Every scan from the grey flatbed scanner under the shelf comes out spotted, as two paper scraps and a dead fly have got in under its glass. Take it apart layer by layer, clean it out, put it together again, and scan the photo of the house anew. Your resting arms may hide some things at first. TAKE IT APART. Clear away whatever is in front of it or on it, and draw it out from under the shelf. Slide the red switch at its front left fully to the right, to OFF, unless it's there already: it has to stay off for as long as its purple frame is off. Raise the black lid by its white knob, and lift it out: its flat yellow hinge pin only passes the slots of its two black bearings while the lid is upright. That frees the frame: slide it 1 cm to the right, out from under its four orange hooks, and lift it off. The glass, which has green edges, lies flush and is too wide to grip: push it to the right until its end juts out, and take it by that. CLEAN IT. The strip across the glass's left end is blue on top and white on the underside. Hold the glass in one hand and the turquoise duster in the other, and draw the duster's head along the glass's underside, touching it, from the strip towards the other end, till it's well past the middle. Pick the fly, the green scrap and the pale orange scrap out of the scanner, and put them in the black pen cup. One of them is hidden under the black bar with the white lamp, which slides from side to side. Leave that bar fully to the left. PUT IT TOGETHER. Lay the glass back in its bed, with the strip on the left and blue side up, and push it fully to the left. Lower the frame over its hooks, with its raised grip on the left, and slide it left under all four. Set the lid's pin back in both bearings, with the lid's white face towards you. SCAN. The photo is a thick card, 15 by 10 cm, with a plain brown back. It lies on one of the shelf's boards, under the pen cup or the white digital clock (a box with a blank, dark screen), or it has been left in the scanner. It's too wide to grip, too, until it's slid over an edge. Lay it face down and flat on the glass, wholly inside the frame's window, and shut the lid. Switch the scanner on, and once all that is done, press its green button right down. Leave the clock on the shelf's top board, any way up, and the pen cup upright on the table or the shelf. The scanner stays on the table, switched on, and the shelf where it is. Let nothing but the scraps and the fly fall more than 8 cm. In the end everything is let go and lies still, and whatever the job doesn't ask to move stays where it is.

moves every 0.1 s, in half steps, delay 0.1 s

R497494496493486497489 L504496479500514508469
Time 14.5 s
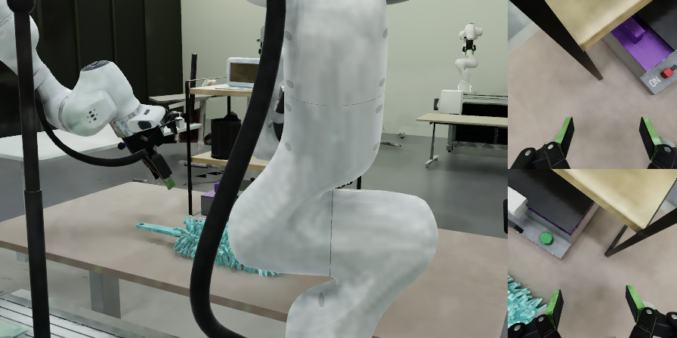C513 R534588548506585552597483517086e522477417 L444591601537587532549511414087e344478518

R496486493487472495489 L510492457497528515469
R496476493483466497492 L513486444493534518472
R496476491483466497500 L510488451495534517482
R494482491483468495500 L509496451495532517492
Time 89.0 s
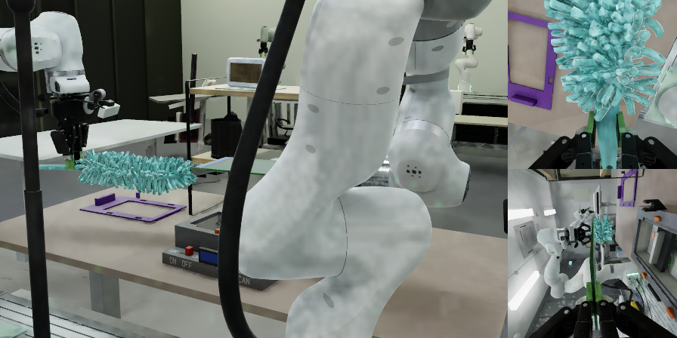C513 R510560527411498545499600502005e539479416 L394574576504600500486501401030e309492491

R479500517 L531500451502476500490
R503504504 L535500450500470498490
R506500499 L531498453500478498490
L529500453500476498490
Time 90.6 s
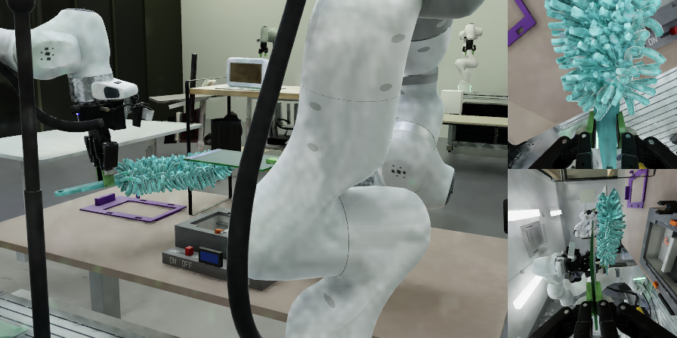C513 R507560529411497545498600504005e538479418 L424575538506600505558500419030e312495482

L550498465498470500490
L554498463500476500490
L554498465500476500490
L554498467500472500490
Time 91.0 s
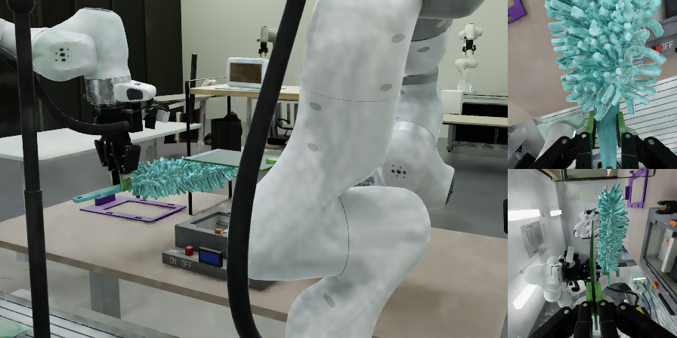C513 R507560529411497545498600504005e538479418 L433575531505600505573500432030e320491482

L554498467500476502490
L556498466500476502490
L558496466500472500490
L556498464500476500490
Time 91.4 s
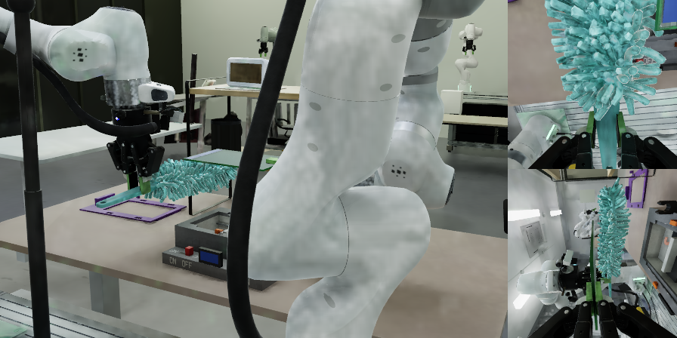C513 R507560529411497545498600504005e538479418 L445575523504600506585500448030e329488483

L554490467500478500490
L555478468502476500490
L542466475502486500490
L520464488
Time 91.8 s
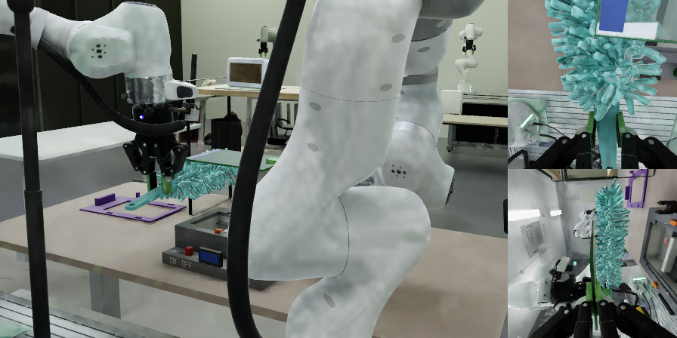C513 R507560529411497545498600504005e538479418 L455571516503600507592500460030e336486484

L504476501510500498490
L504492501517500494490
L518496488515500493490
L529498480509500496490
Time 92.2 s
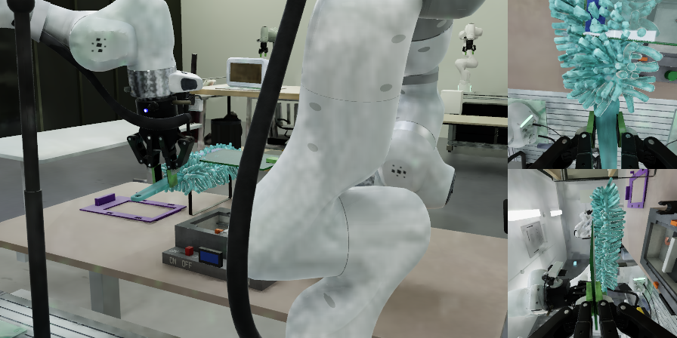C513 R507560529411497545498600504005e538479418 L457569515506599514592500460030e337487483

L539494480
L541496481506500499490
L541494479505500497490
L538496478505498497490
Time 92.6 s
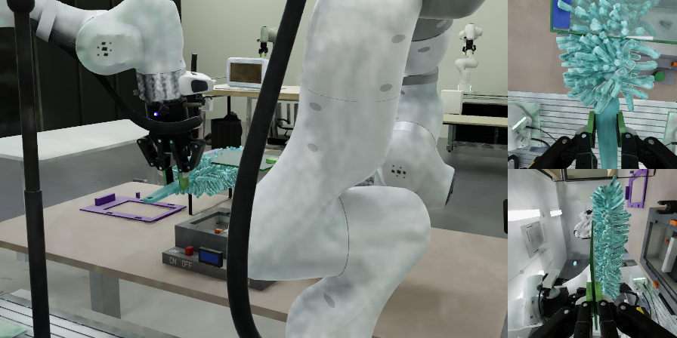C513 R507560529411497545498600504005e538479418 L464569510507598517592500460030e341486484

L540494478505498497490
L541494481
L541494479505500497490
L539494480505500497490
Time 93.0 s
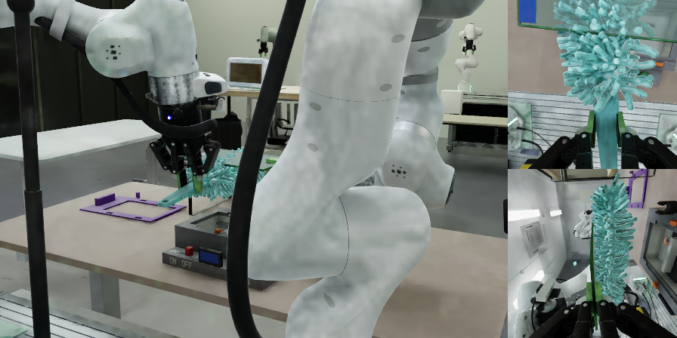C513 R507560529411497545498600504005e538479418 L472569506508598519592500461030e347485485

L541494479507500496490
L540494478506500499490
L539492480506500499490
L534492485
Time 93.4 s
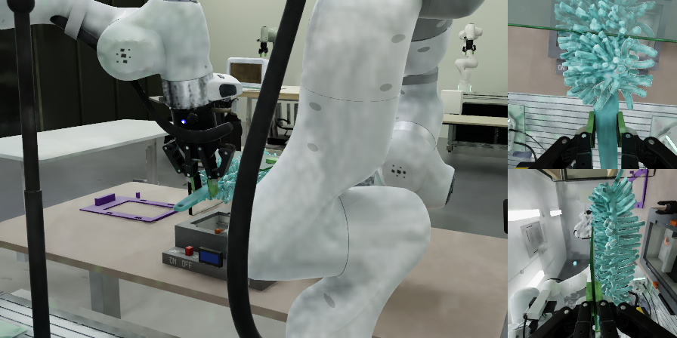C513 R507560529411497545498600504005e538479418 L479569501509597523592500461030e353485487

L526492489504500497490
L515492493
L511494496
L513494495504500499490
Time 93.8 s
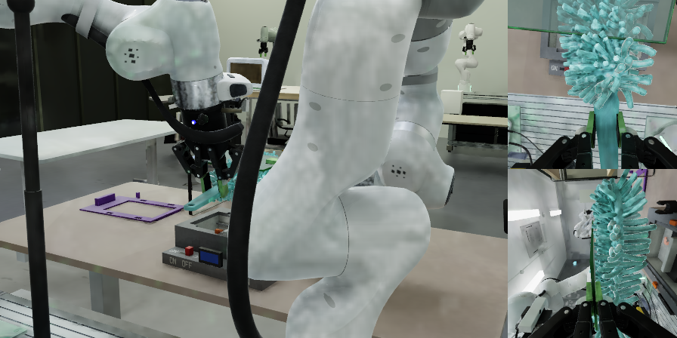C513 R507560529411497545498600503005e538479418 L482569499510597524592500461029e357485488

L517494493
L516494491
L515494493
L513494495504500497490
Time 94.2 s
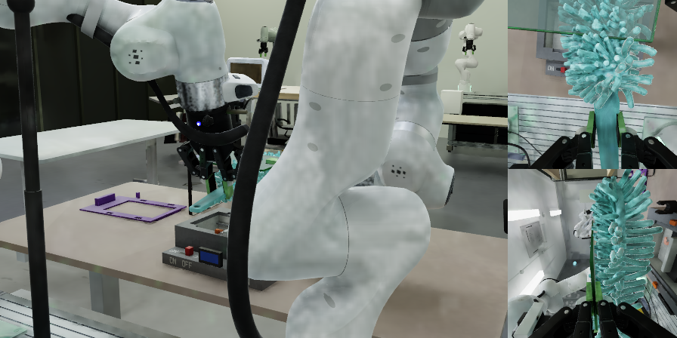C513 R507560529411497545498600503005e538479418 L485569497510596525592500460030e359485488

L508494498
L504494499
L504494499
L502494502
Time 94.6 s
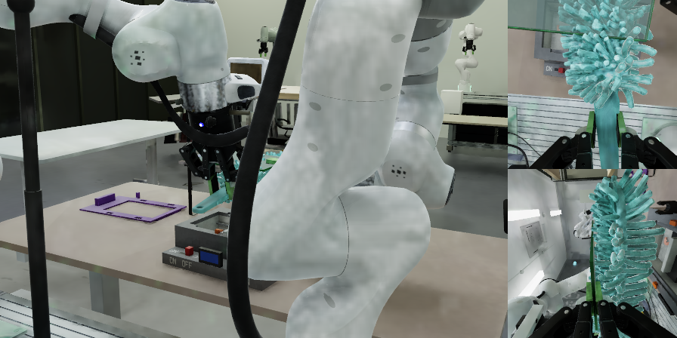C513 R507560529411497545498600504005e538479418 L486569497511596526592500460029e359486488

L502494502
L502494502
L502494502
L502496502
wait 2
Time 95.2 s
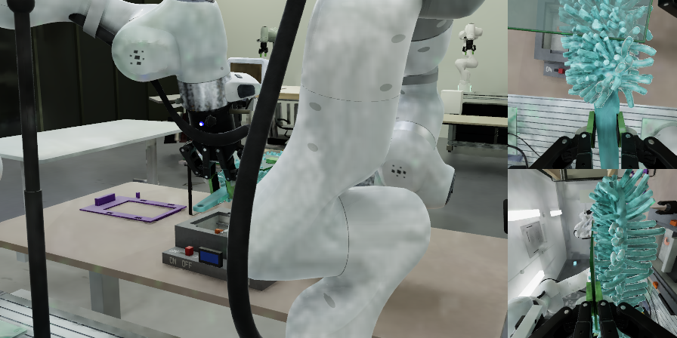C513 R507560529411497545498600504005e538479418 L486569497511596526592500460030e359486488

hold
hold
hold
hold
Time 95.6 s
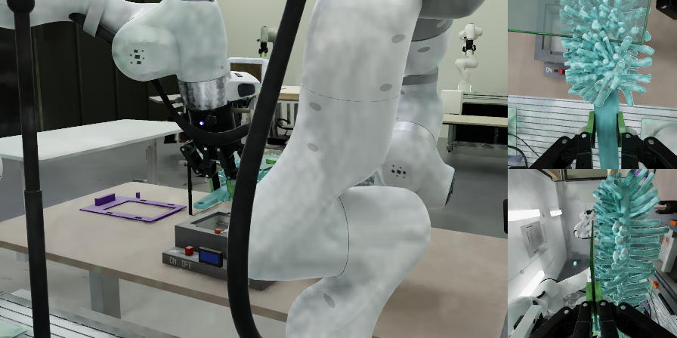C513 R507560529411497545498600503005e539479418 L486568497512596526592500460029e359486487

R514490491 L475510515500494502490
R529478482 L451518530500486500490
R542470473 L438524537500484500490
R550476465 L443516532502476498490
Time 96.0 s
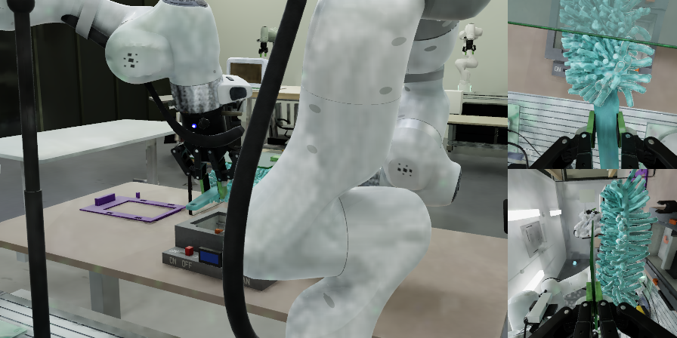C513 R512557527411497546498600504005e539479414 L478571503509596528595500468029e354486485

R553488461 L444510534502466500490
R561496459 L445504532502464502490
R563498459 L449504531500464502490
R536500474 L471504516500478500490
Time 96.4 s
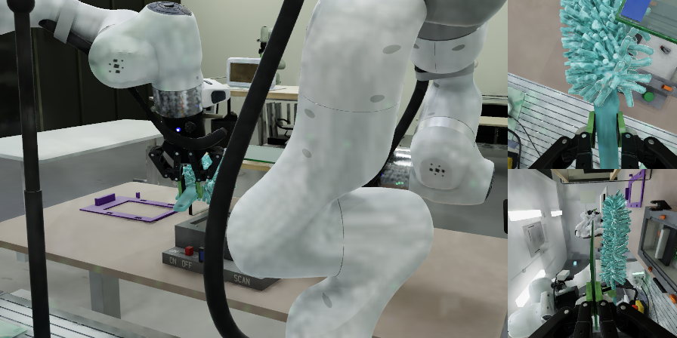C513 R524556519411497546499600504005e540480409 L468572510502595531600500494029e348488479

R536504476 L469504517500478500490
R545508470 L460504522502468500490
R544504475 L465504519500478502490
R542508473500500500494 L469504517500480502490
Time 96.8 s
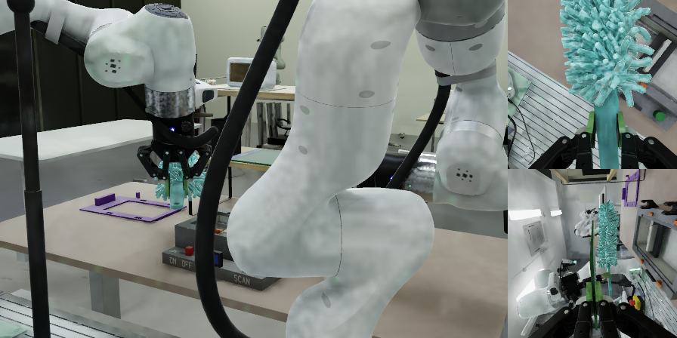C513 R533557513411497546498600503005e541480411 L461572515496594533599500511029e345491475

R542518473499498496494 L458506525500468502490
R538514478 L466504523500478502490
R538512478500500498494 L470506522500480500490
R540524476 L459508531500468500490
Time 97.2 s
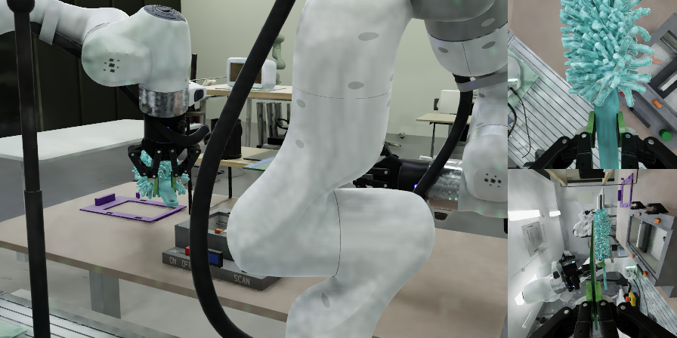C513 R539560510411499546501600503005e541479416 L455572519491594532596500529029e344492472

R538522478 L463508528500478502490
R535518483498500498494 L471508526500482500490
R535522483 L460512535500472500490
R539522480497500496494 L459512539498476502490
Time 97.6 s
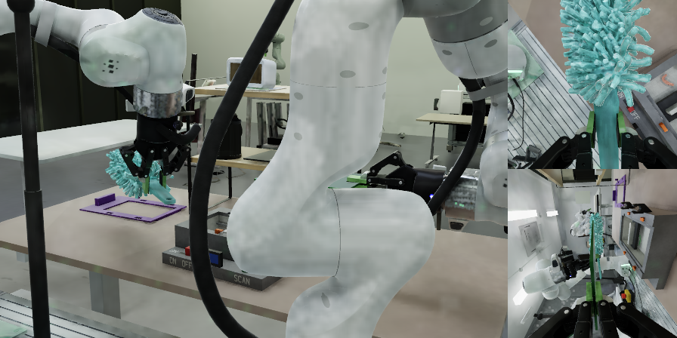C513 R547565505412502547503600501005e542480426 L446574527484594531588500548029e343494470

R533522481 L469512537498482500490
R530520486497500496494 L465514540500480500490
R541524479e506514562 L454520554500476500490
R538520478500502498494 L462520555498480498490
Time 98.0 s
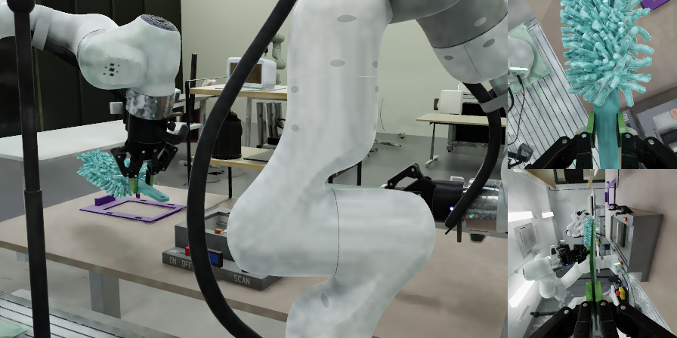C513 R554571502412505547505600499005e542482438 L438576537479594528579500561029e344495469

R534520479498498498494 L468520553498482498490
R535524481 L465522558498484498490
R524512487 L479518537498490500490
R525514485500500498494 L480520533498492500490
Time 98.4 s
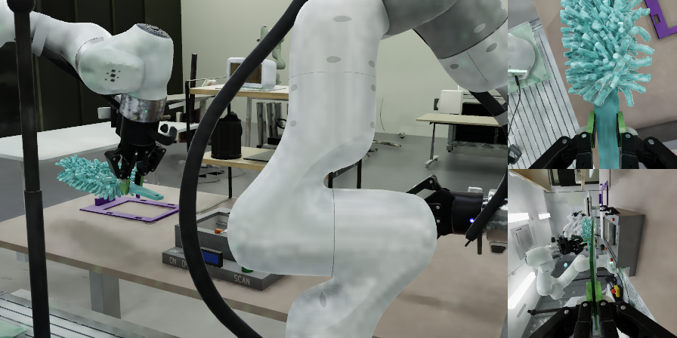C513 R561576498412506547506600497005e545486448 L432580548478594524572499569029e346495469

R531518483 L476526542498488500490
R541524479497500496494 L467534558498486500490
R540528478 L475546550498490498490
R540528478498500498494 L482556534500492500490
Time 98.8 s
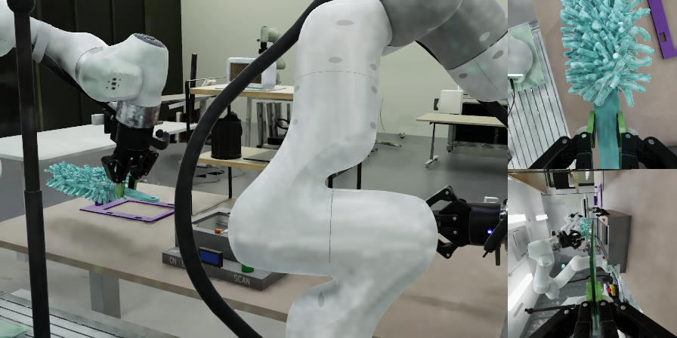C513 R568581495412510547509600496005e549490455 L427585557476595522566499575029e350494471

R537520480 L487552525500494500490
R520508488 L493552516
R502496498 L499548506498498500490
R498496498e498494490 L496552503
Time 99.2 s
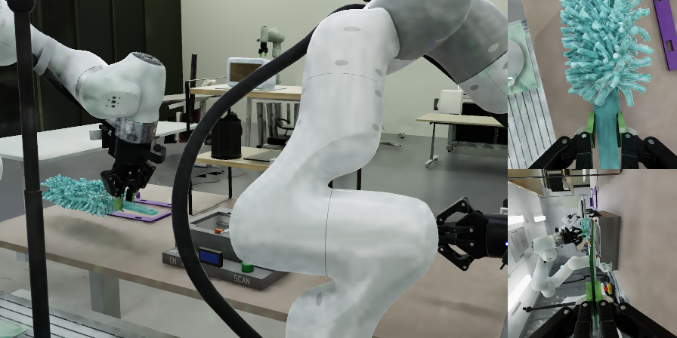C513 R572584493412510547509600495005e553494459 L425596561475595521564499577029e353492474

R499496496e500494490 L499532504
R502496498 L500524500
L501526496
L502530498
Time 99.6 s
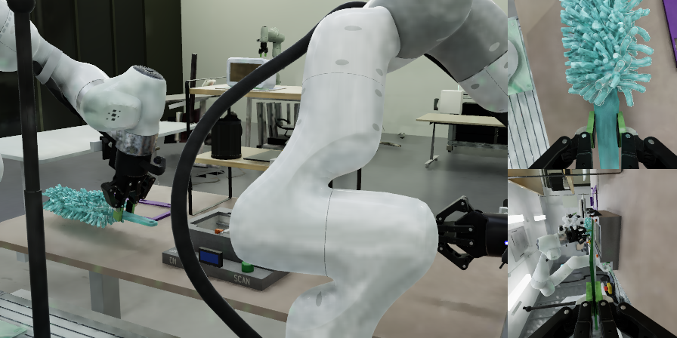C513 R572583493412510547509600495005e553493458 L424601561475594521564499577029e356491476

L500524500
L500520498
L499520496
L502520498
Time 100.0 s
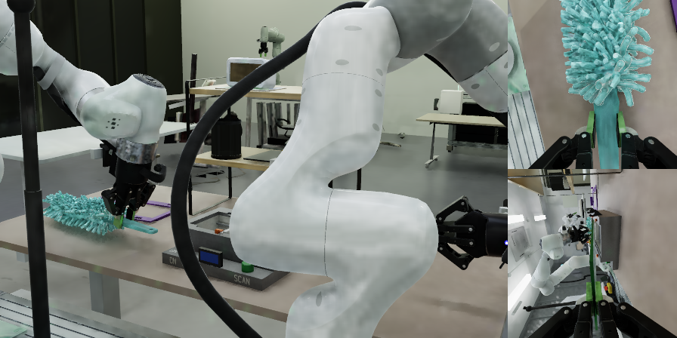C513 R572583493412510547509600495005e553493458 L424605562475595521564499577029e358490478

L502520498
L500514498
L500508498
L500504498
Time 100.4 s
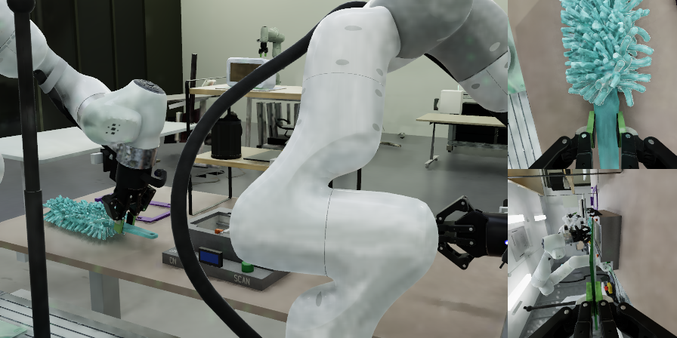C513 R572583493412510547509600495005e553493458 L424607562475595521564499577029e359490479

L500504498
L500504498
L500504498
L500504498
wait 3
L500500500500498498521
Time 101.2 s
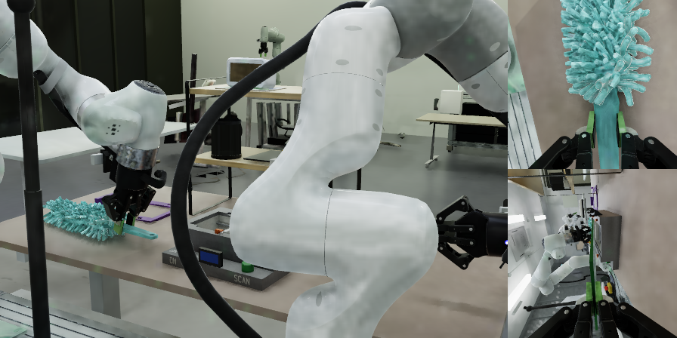C513 R572583493412510547509600495005e553493458 L424607562475595521563500577029e359490479

L500500500500498498521
L500500498500500500521
L500500498500500500514
L500456500
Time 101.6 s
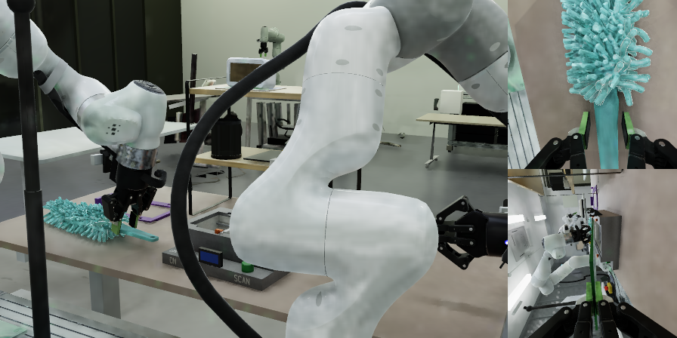C513 R572583493412510547509600495005e553493458 L425607561476595520563500578051e358490478

L498412500
L521396494498500498500
L542416485495498495500
L561460488493494493500
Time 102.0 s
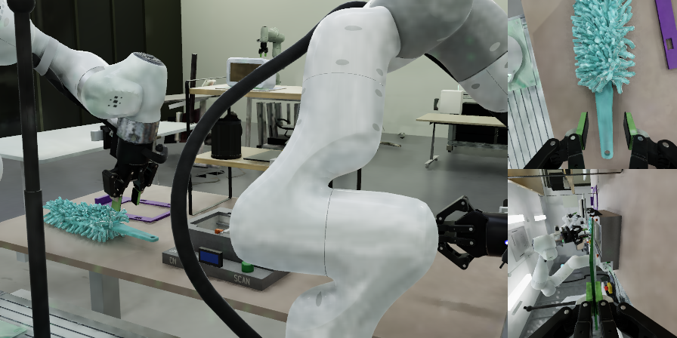C513 R572583493412510547509600495005e553493458 L429590560478596520563499578051e355491476

L565486487492494491500
L568504482492494491500
L568502484494494491500
L571496486494494491500
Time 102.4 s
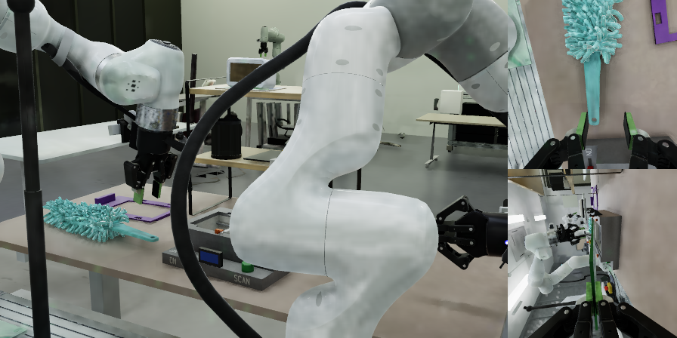C513 R572583493412510547509600495005e553493458 L443588557483598513559499581051e359488483

L571498486494496491500
L569500486492496491500
L571500486492494491500
L571498486492494491500
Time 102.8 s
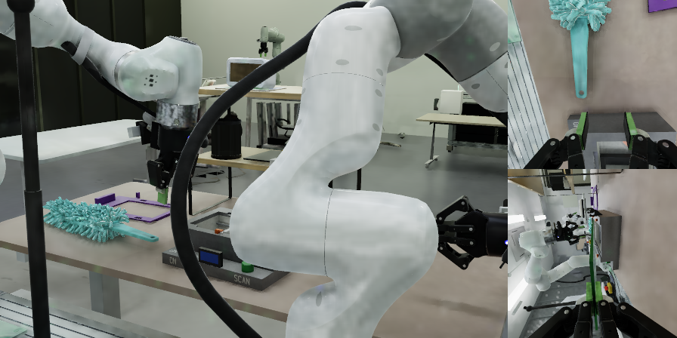C513 R572583493412510547509600495005e553493458 L457588554490599508556499583051e364485491

L569498486494494491500
L565500487494494491500
L559500488494496493500
L542498494497498495500
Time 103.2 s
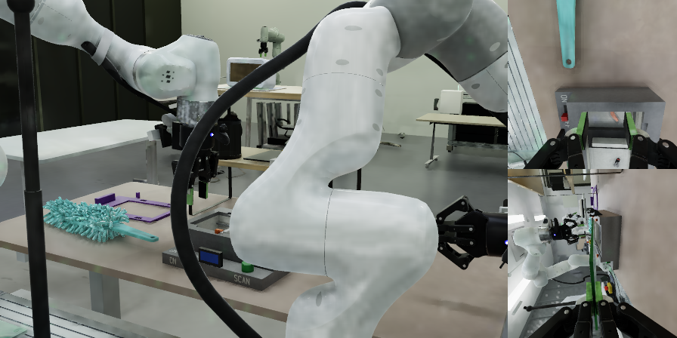C513 R572583493412510547509600495005e553493458 L470587551496600503553500585051e369484500

L530508496
L522520496500498498500
L522522496498498498500
L518514498497498496500
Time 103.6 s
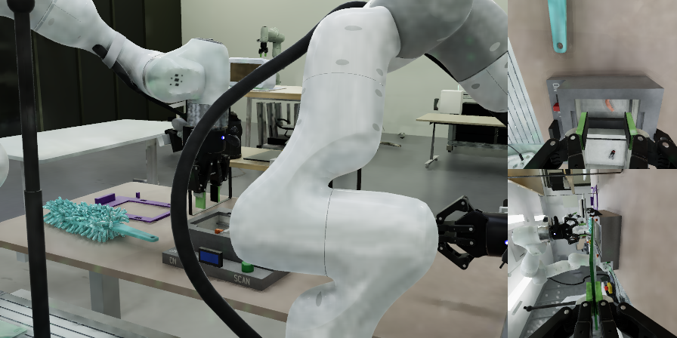C513 R572583493412510547509600495005e553493458 L475590550498600502552499585051e372484504

L516510497
L513510495
L512510498500498498500
L512510498
